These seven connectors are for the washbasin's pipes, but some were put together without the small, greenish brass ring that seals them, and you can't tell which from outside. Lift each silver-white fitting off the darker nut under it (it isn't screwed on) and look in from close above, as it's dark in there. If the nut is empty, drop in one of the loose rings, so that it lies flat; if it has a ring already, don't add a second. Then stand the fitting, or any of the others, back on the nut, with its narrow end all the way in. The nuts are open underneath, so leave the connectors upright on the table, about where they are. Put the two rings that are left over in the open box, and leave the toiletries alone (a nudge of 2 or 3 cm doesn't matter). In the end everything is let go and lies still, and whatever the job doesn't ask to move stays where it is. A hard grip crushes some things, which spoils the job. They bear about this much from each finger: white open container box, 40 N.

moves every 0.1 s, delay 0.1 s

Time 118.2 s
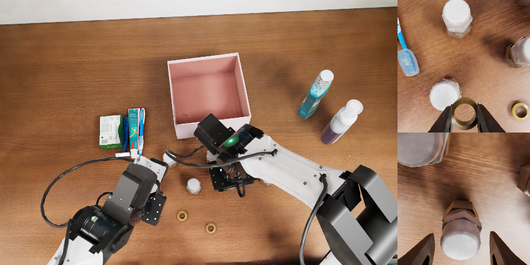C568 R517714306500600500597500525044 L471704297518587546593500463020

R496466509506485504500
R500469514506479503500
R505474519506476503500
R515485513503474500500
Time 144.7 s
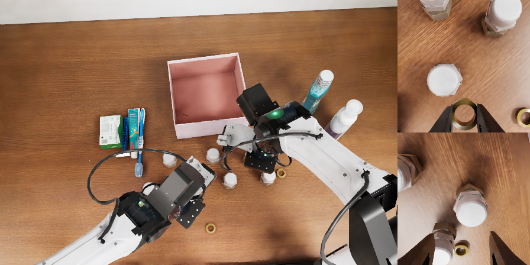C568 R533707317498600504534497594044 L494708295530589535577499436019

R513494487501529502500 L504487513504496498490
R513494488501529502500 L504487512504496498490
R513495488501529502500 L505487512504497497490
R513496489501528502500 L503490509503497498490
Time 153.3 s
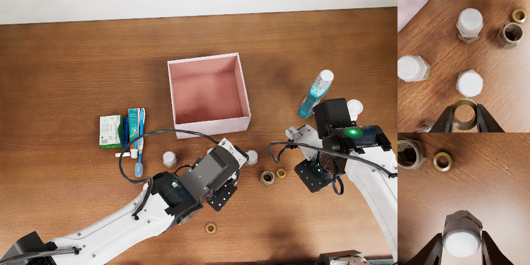C568 R566701305500600501583500555031 L515701305537585538573499432019

R536496500502495499490 L543504505501506500490
R529498498501495499490 L543506505501506501490
R524498498501495499490 L544507505500506501490
R519498498501495499490 L542508504500506501490
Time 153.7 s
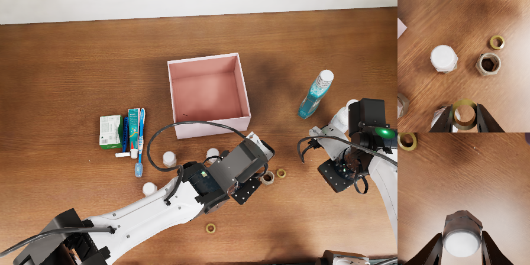C568 R576701305500600503583498556031 L529700308540584536569498427019

R512498499501496499490 L538514503500506502490
R506498500500497499490 L533519501500506502490
R503499500 L529522499500507502490
R503499500 L520518497500506502490
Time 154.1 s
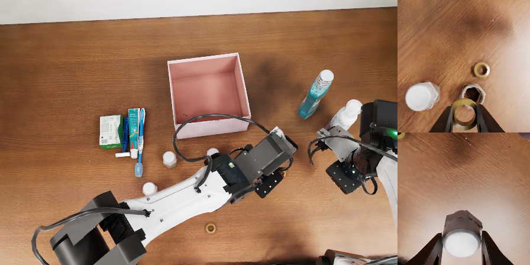C568 R579700304501600503582498558031 L539704311541584535566499425019

R503499501 L512518494500505502490
R502499501 L506518493500504502490
R502499501 L503522491499504503490
L500525490498503504490
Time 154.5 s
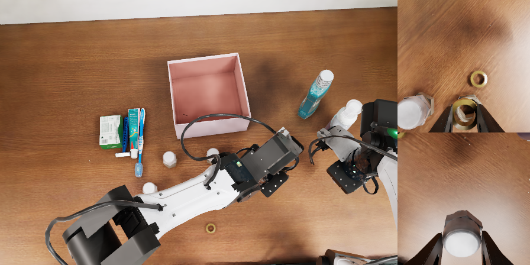C568 R579700304501600503581497558031 L541705312542584535565499424019

L498527489498503505490
L497529487498503505490
L495530487497503505490
L494532486497503506490
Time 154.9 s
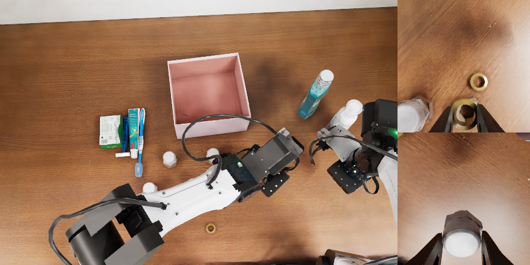C568 R579700304501600503581497558031 L542707312542584535565499424019

L494530486497503506490
L495527487497503505490
L496524488498503505490
L496522488498503505490
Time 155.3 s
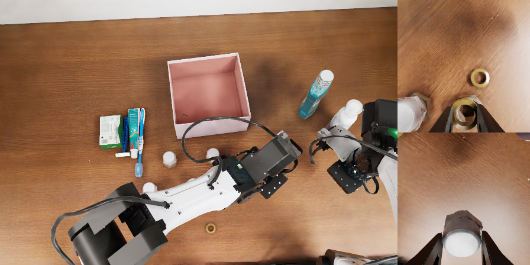C568 R579700304501600503581497558031 L541709311541584534565499424019

L496522488498503505490
L496522488498503505490
L496518490498503504490
L498510494499502502490
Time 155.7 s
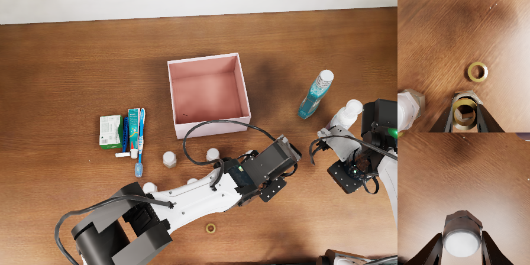C568 R579700304501600503581497558031 L541712309540586532564500423019

L500503498
hold
hold
hold
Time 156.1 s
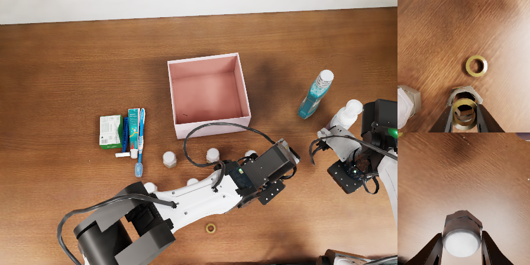C568 R579700304501600503581497558031 L540714308539586532563500422019

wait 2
L501502500
L502505501
L501506501
L501506500
L501504500
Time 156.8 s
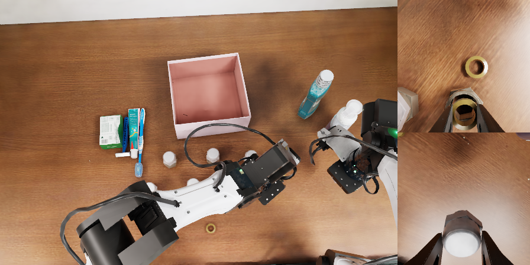C568 R579700304501600503581497558031 L541716308539586532563500422019

L501504501
L500503501
L499502500
hold
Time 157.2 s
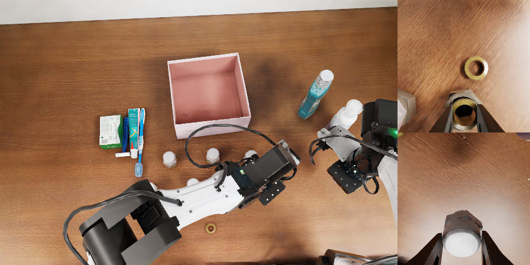C568 R579700304501600503581497558031 L541717308539586532563500422019

hold
hold
hold
L500500501500500500525
L500500501500500500525
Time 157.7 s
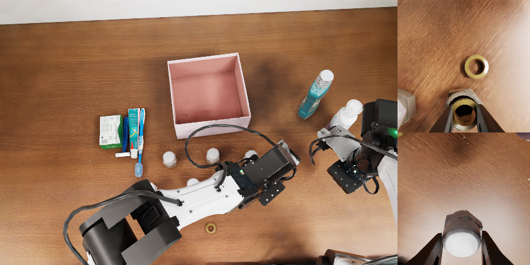C568 R579700304501600503581497558031 L541717308539587532563500422026

L500500501500500500517
hold
hold
hold
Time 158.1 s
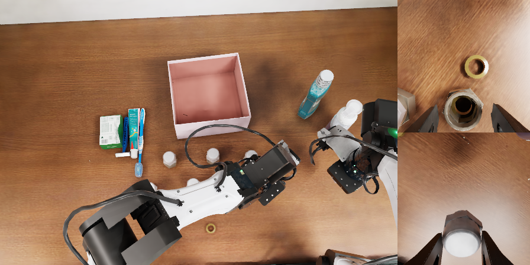C568 R579700304501600503581497558031 L541717308539587532562500422043

L500495501
L500490501500500499500
L495477497
L490464494
L494462497502500497500
L501465501503500495500
L501479501502499496500
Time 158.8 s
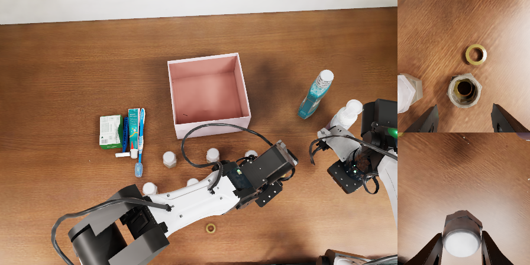C568 R579700304501600503581497558031 L538711307538587531562501422043

L501486501
L501486501
L501486501
L501486501
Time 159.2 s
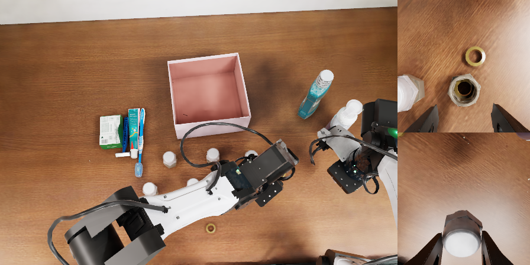C568 R579700304501600503581497558031 L538710307538587531562501422043

L501489501
L501494501
L500498501
hold
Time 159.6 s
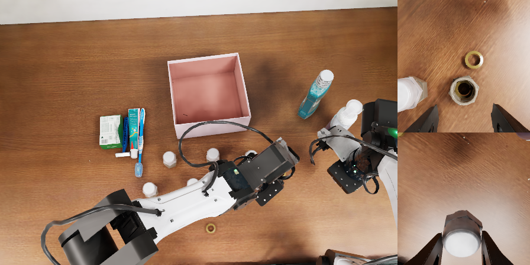C568 R579700304501600503581497558031 L538708307539586532563500422043

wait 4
L501499501
hold
hold
hold
R492500502501498500490 L498495498500502500500
R485500505502497500490 L496492496500504500500
R474500509503497501490 L488492489501507500500
R466500510503498501490 L480496482501510500500
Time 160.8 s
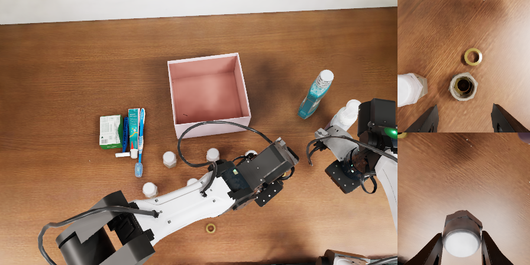C568 R576700305502600503579497561031 L538705306541586531561500421043

R459500511504499502490 L469504474501513501500
R456500510505500502490 L465510472500515502500
R459500509505501503490 L466511474500515502500
R459502505504501503490 L467510474501515502500
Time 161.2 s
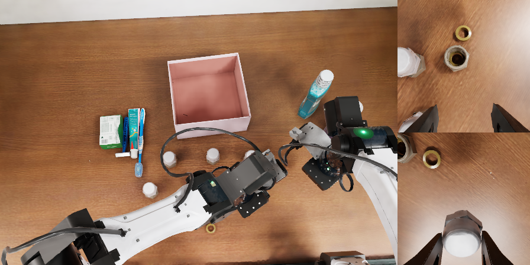C568 R563700308500600508575495566031 L528704297545585527552500414043

R457503502503501504490 L466510472501516501500
R457504500502501504490 L467510473501515501500
R461508497500503503490 L467511472501516501500
R464513496498504502490 L466514470500516502500
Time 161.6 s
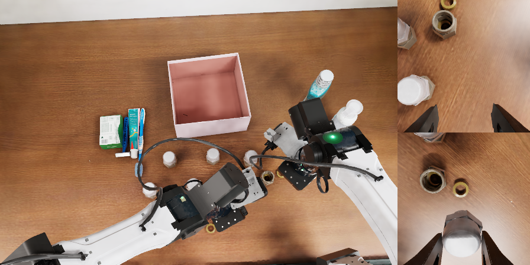C568 R550701308498599510573495568031 L518703289549584523540501408043

R468514496498504502490 L466516470500516502500
R479516498497506501490 L471522474499515503500
R488515499497508501490 L477527479499514503500
R493515499496508500490 L481529482499512503500
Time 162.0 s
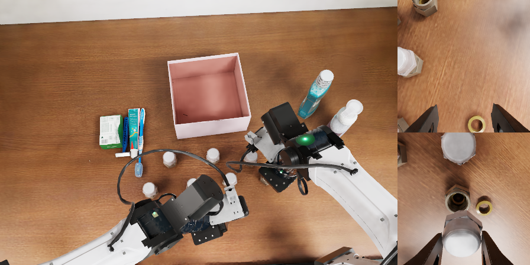C568 R543705308499600507575497566031 L509706282551584517528503404043

R494513498497506500490 L485526485499510502500
R494510498497505500490 L488520488499508502500
R495506499499503501490 L491519491499506502500
R496504499 L493519493499505501500
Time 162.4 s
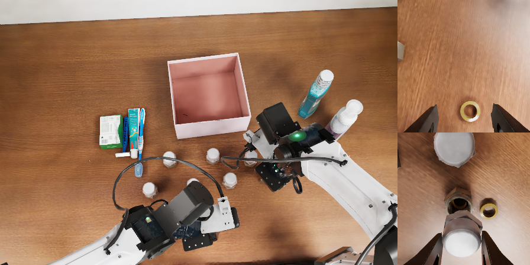C568 R542708307500600503579498562031 L507710279552584514521503402043

R495502500 L494520495498504502500
R495502499 L493521494498504503500
R496502499 L493523494497504503500
R496502498 L492524493497503503500
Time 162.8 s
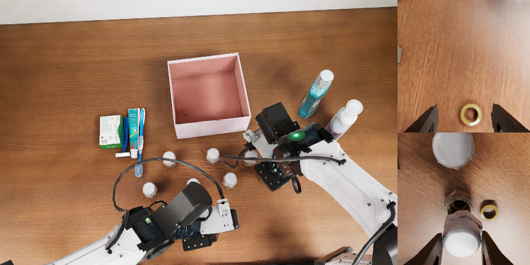C568 R542708308500600504579498561031 L507712279554583514518504402043

R498502497 L491521493497503503500
R498502497 L491518493497502504500
R500502497 L492516494497502503500
R500502497 L493515494497502503500
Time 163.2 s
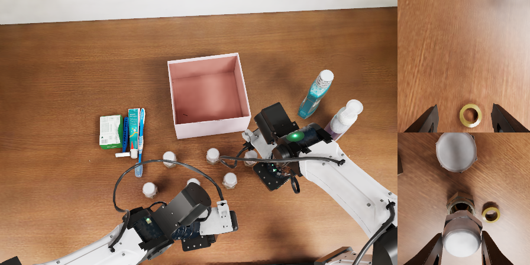C568 R541708308499600504579498561031 L507713279554583513517504402043

R501502497 L492515494497502503500
R501502498 L492515494497501504500
L494512495498501503500
L497507497
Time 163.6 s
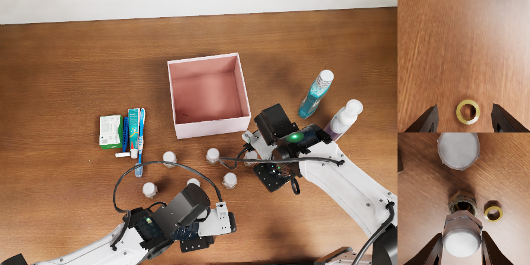C568 R541709307499600504579499561031 L505716278552585511517503401043

L499503499
hold
hold
hold
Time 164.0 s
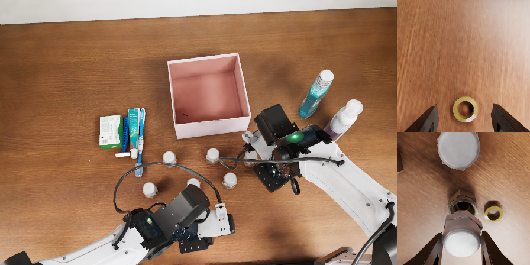C568 R541709307499600504579499561031 L505717278551585510516502401043

R500502501 L500505500499500501500
R499504501499500499490 L499509500498500502500
R500505501498505499490 L499512500497500503500
R500506500498509499490 L499511500498500503500
R500504501499511500490 L500508500
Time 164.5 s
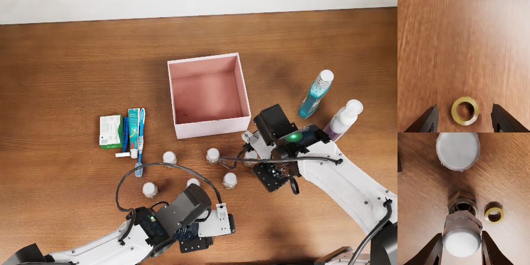C568 R541710307499600503581499559031 L505721277549587508516500401043

R499504502499515500490 L501504501
R500506501498517500490
R500507501498520499490
R499506501498521500490
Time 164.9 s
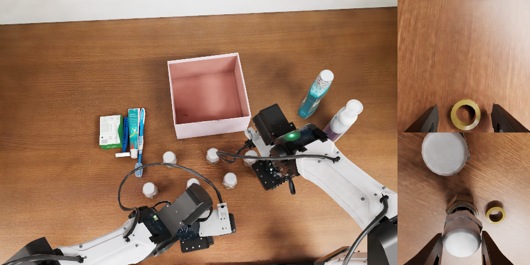C568 R541711308499600502589499547031 L505722278549587508516500401043

R499506501498522500490
R499507502498522499490
R500506501498516499490
R500503501499510499490
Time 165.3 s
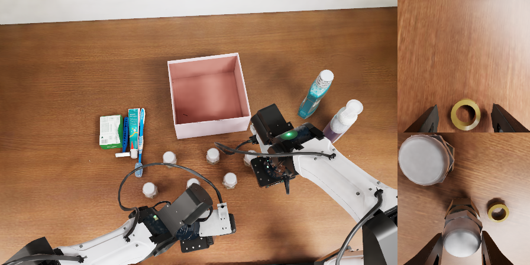C568 R541713308500600501596500528031 L505722278549587508516500401043

R500501501500505499490
hold
hold
hold
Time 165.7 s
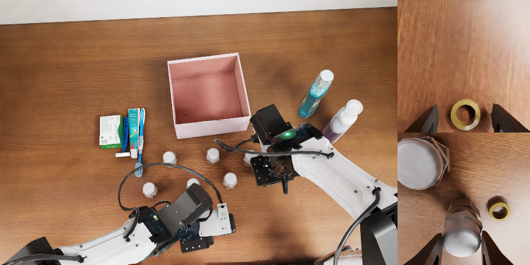C568 R541713308500600501597500524031 L505722278549587508516500401043

hold
hold
hold
hold
